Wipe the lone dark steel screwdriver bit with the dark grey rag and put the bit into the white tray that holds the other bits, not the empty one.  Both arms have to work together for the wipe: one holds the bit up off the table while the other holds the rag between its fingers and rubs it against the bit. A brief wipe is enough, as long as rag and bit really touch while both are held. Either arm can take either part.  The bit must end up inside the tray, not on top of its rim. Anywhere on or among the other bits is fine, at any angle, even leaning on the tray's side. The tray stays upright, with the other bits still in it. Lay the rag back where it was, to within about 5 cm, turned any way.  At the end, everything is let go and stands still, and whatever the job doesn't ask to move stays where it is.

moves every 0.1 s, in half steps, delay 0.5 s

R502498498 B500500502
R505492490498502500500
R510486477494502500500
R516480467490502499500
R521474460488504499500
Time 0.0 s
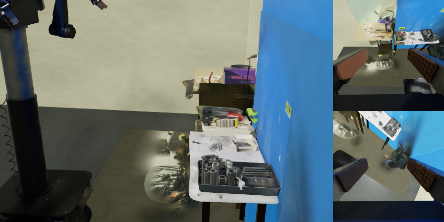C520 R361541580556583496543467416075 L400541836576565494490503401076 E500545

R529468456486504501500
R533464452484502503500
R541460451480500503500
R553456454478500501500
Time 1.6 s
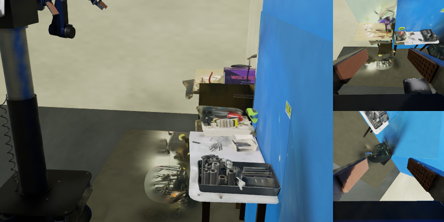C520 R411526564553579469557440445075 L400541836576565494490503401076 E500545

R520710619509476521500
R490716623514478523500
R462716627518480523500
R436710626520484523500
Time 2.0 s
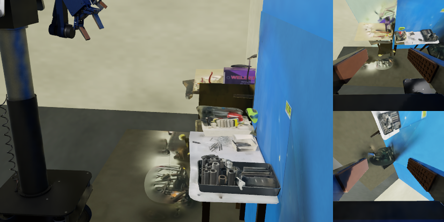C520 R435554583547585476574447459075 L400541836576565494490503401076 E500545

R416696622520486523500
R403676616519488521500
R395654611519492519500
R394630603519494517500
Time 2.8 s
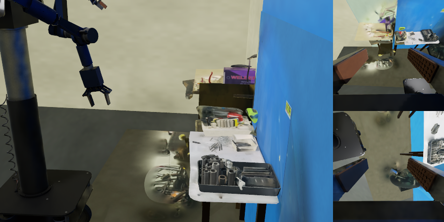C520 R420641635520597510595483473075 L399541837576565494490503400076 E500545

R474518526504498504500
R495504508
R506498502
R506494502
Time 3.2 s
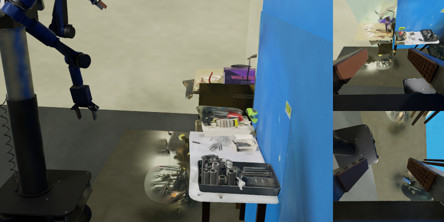C520 R399663654509597523596497474075 L399541837576565494490503400076 E500545

R506494502
R508496501
R508496499
R504496500
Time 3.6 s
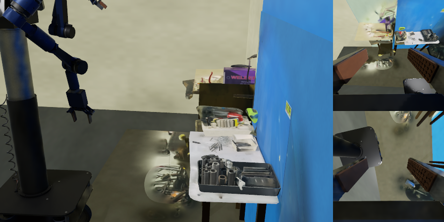C520 R393668658506597525597500474075 L399541836576565494490503400076 E500545

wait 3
L500498502
L505494508504502498500
L507490516508502497500
L509486521512504497500
L514478527516506495500
L518474531518508495500
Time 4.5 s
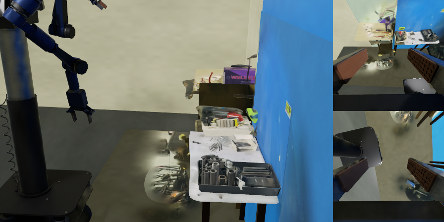C520 R393668658506597525597500474075 L399541837576565494490503401076 E500545

L522468533522510493500
L524462531524510494500
L528458528526514494500
L528460524530518498500
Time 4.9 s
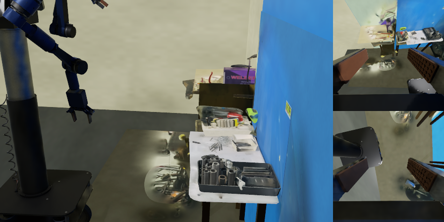C520 R393668658506597525597500474075 L401538840577563497488510401076 E500545

L535450516530520494500
L538450505532522496500
L544450491528524496500
L551450477528530498500
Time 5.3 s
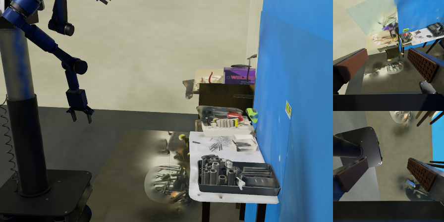C520 R393668658506597525597500474075 L407530847581559501481527406076 E500545

L556456462528530500500
L561462446526532500500
L564474430522536501500
L567486413518538503500
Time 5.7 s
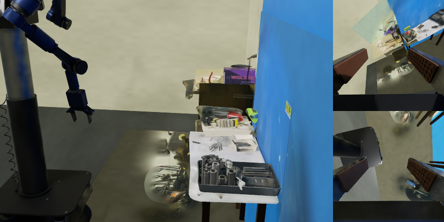C520 R393668658506597525597500474075 L415519849584555500468549419076 E500545

L568504399514536507500
L569518385510536507500
L568534375507538510500
L566552368503536512500
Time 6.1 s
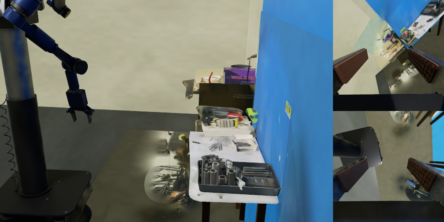C520 R393668658506597525597500474075 L428509839584554490452564440076 E500545

L561572360497532512500
L555590358493530514500
L549606359491526517500
L543620359487520517500
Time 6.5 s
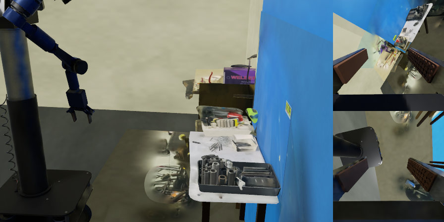C520 R393668658506597525597500474075 L443509816577557472436567462076 E500545

L531636364485516517500
L522650370483512519500
L512662377481508521500
L499670386481502521500
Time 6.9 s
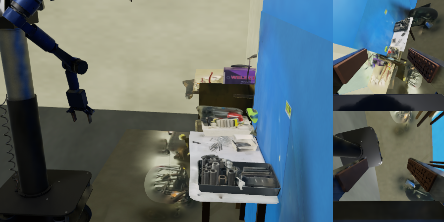C520 R393668658506597525597500474075 L457523786563561453424561477076 E500545

L485678397483496521500
L474682408485494521500
L460684416487490521500
L449684429487486523500
